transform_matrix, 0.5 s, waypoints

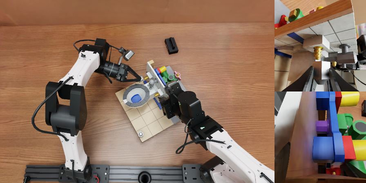R 293 -85 132, 69 38 -62, 48 -88 0, 56. L 356 31 167, -19 -92 -33, -41 -23 88, 21. Camera 25 33 888, 36 0 -93, 0 -100 0
right matrix: 0.539 0.483 0.690 0.293 0.297 -0.875 0.381 -0.085 0.788 0.000 -0.615 0.132; gripper: 0.056
left matrix: 0.893 -0.409 -0.186 0.356 -0.300 -0.234 -0.925 0.031 0.335 0.882 -0.332 0.167; gripper: 0.021

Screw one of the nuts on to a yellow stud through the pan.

right gripper: 0.050
left matrix: 0.909 -0.354 -0.220 0.355 -0.304 -0.201 -0.931 0.027 0.286 0.913 -0.291 0.159; gripper: 0.000
